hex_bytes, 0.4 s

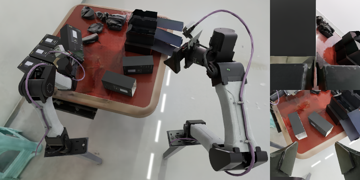R 148 509 440, -69 32 65, 69 1 72, 87. L -341 728 663, -3 -3 100, 82 -58 1, 2. Camera 861, -1 88 48, 100 2 0

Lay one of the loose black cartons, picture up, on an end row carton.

80080080080080080000095E7A39819399E0574FFF
